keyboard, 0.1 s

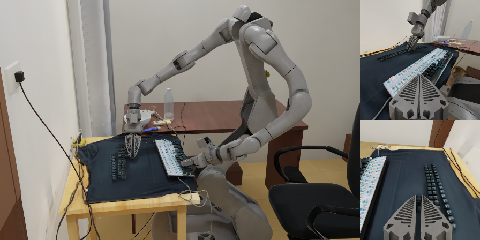R -247 832 1761, 0 82 -58, -99 -7 -10, 14. L 15 831 1658, -69 47 55, 63 0 78, 0. Camera 874, 0 34 94, 100 0 0

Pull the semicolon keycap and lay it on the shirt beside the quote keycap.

R> f2 x14
